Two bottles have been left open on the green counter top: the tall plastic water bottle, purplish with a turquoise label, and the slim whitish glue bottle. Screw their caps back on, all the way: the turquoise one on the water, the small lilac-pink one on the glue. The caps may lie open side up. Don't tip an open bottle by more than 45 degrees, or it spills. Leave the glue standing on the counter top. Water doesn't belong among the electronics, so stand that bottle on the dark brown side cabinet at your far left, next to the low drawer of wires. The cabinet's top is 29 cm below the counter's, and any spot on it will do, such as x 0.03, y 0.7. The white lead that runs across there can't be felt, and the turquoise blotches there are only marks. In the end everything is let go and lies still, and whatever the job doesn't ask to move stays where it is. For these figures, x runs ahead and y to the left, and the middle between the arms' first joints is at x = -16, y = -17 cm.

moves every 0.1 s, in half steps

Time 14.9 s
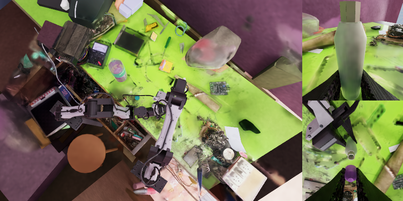C580 R532767288503600499546499589019 L532797293598512514514498401029

R492508500496478499490
R494506500496484499490
R496506499496490499490
R498506499496494499490
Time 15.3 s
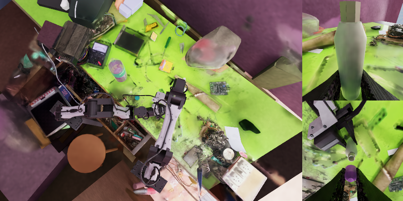C580 R531767289504600499541500591019 L532797293598512514514498401029

R498506499497494497490
R498506499497496497490
R498504499
R499504498
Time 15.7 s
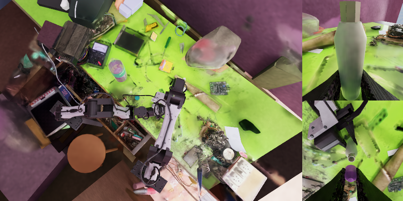C580 R531767289504600498540500592019 L532797293598512514514498401029

R501504498
hold
hold
hold
